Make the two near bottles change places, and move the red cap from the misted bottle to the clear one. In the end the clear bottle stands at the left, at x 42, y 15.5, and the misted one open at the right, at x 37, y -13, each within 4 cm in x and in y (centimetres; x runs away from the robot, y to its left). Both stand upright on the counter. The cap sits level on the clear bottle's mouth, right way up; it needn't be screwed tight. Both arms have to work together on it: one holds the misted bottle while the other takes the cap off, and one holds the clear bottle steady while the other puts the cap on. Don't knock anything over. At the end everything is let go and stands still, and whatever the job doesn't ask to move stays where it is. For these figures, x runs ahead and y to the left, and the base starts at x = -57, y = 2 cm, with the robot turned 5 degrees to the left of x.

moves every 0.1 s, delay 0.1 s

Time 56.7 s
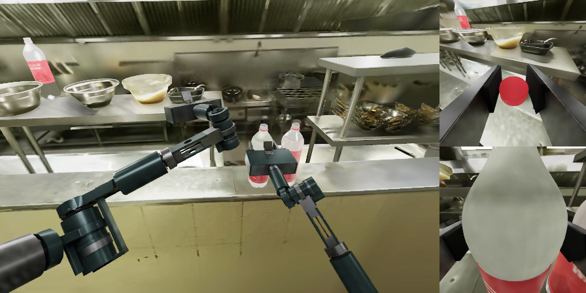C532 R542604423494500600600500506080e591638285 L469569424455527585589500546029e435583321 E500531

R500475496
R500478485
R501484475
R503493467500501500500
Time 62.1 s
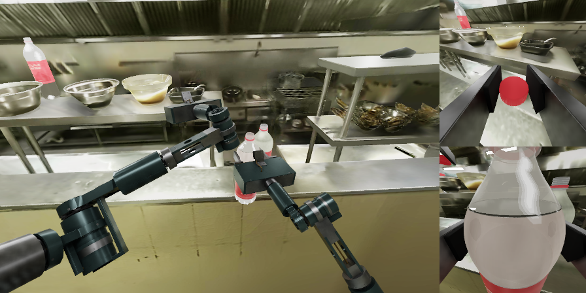C532 R523598398472502596596501528078e598642279 L469569424455527585589500546029e435583321 E500531

R455496519500487500490
R455496522501487500490
R455496523501487500490e497473533
R455496522501487500490
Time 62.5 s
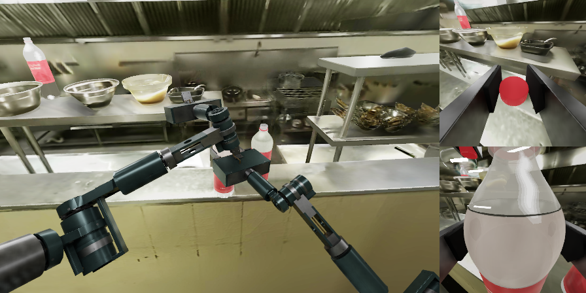C532 R502599407453502588588501547078e598632293 L469569424455527585589500546029e435583321 E500531

R455496522501487500490
R455496522501487499490
R457496522501488499490
R458496521501489499490
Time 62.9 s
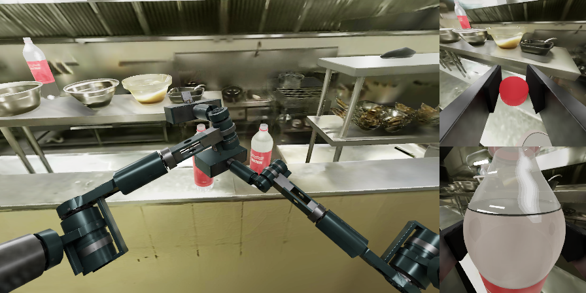C532 R482599416436502577577502564078e596614309 L469569424455527585589500546029e435583321 E500531

R466499517502493499490 L500501500
R473498512502496499490 L500502500
R481504506 L500506500501499500490
R490507503 L501510500
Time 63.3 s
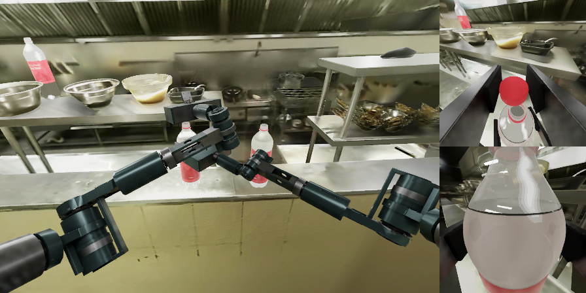C532 R470601423429501571571501571078e590593320 L469569424455527585588500547029e435583321 E500531

R495510501 L500513500
R498511500 L500513500
R499506499 L500510500
R499504499 L500506500
